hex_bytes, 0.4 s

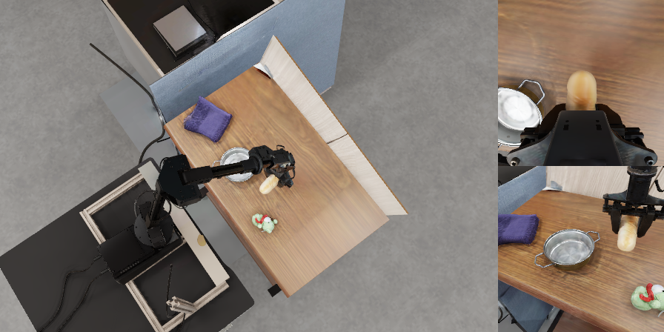R 70 1286 373, -3 100 -1, 73 2 -68, 31. Camera 1356, 0 95 30, 100 0 0

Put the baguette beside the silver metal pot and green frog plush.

66486C9007EB803A99FFF
